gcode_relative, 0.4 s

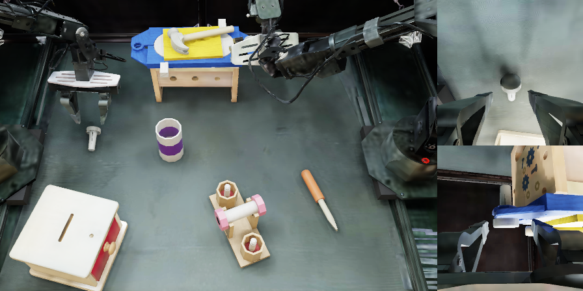R 255 -112 157, 84 24 -48, -26 96 2, 54. L 104 263 55, -29 3 -96, -4 -100 -1, 47. Camera -500 -11 857, 55 -3 -84, -2 -100 2

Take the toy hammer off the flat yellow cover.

T1 G91 G1 X0.0 Y0.0 Z0.0 A0.0 B0.0 C0.0 S54.4
T2 G91 G1 X26.2 Y-41.4 Z64.4 A-3.3 B-6.3 C-14.6 S48.3
